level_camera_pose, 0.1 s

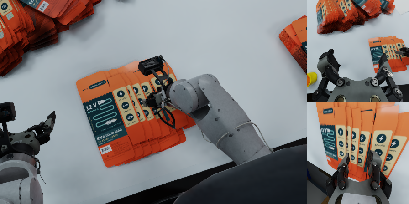R -4 1024 270, -48 86 16, 81 36 46, 55. L -307 810 164, -18 61 77, 97 0 23, 120. Camera 1063, 0 97 25, 100 0 0
R499756318452586516581536546055 L423703291482561577597500523120

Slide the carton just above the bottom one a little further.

R511758316453587516582535545055 L423703291482561577597500523121
